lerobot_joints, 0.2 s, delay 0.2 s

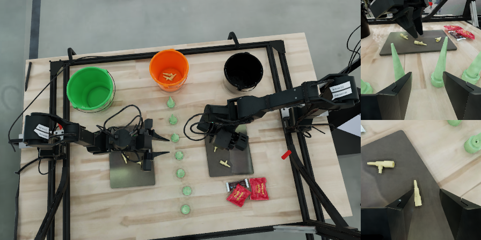R joints -4 91 44 -25 -22 -60, -38 -145 51, -34 34 -88, 53 84 11, 32. L joints -3 110 25 65 3 1, -34 39 66, -11 -94 -33, -99 12 0, 39. Camera -194 -6 1035, 25 -2 -97, -11 -99 -1
{"right_j1.pos": -4.1, "right_j2.pos": 90.7, "right_j3.pos": 43.9, "right_j4.pos": -24.5, "right_j5.pos": -22.1, "right_j6.pos": -60.2, "right_grip.pos": 40, "left_j1.pos": -2.6, "left_j2.pos": 110.0, "left_j3.pos": 25.3, "left_j4.pos": 65.3, "left_j5.pos": 3.5, "left_j6.pos": 1.2, "left_grip.pos": 49}

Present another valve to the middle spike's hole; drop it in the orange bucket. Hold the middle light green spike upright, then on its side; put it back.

{"right_j1.pos": -7.3, "right_j2.pos": 92.2, "right_j3.pos": 45.8, "right_j4.pos": -29.5, "right_j5.pos": -25.2, "right_j6.pos": -66.3, "right_grip.pos": 38, "left_j1.pos": -3.8, "left_j2.pos": 113.3, "left_j3.pos": 24.8, "left_j4.pos": 70.7, "left_j5.pos": 3.6, "left_j6.pos": 1.0, "left_grip.pos": 51}
